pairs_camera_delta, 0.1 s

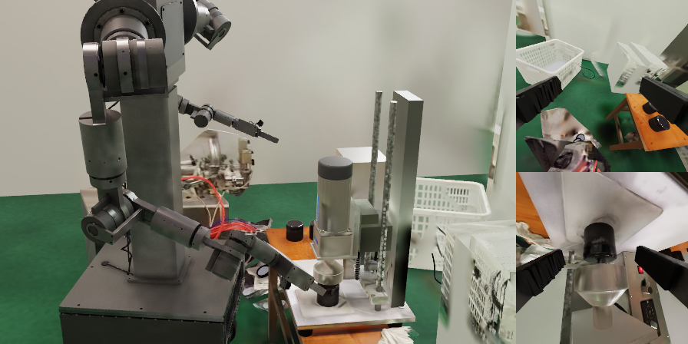R 150 311 1714, 66 49 57, -49 -30 82, 86. L 67 -131 2495, 92 39 5, 3 6 -100, 96. Camera 999, 0 -94 -34

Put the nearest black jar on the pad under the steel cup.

R: position x=-23 y=-15 z=-20 rotation rx=-0.1 ry=+0.1 rz=+0.1 grip=+1
